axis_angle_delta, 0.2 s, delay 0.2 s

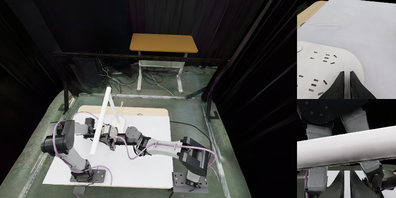R 132 207 299, -3 100 7, 100 3 -1, 8. L 261 205 42, 20 -86 -46, -97 -24 2, 7. Camera -87 -34 904, 62 0 -78, 3 -100 3

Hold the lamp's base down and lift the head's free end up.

right position: -0.4 -0.2 7.9; rotation: 0.11 -0.46 -0.88 0.7; gripper: 0.7
left position: -0.1 1.0 -1.8; rotation: 0.97 0.20 0.15 6.5; gripper: 0.7
